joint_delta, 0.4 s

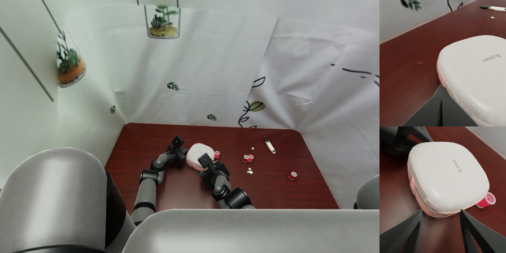R joints 28 19 -28 -114 -27 26 -4, 446 -16 39, 76 30 -57, 54 -79 30, 48. L joints 10 -1 8 -73 -22 -17 -55, 544 68 23, 56 -75 -35, -80 -60 -1, 0. Torso joints 699. Base. Camera 64 58 697, 69 0 -72, 0 -100 0

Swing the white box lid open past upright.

R503491494498496511513501 L499499498504501501495500 B500500500
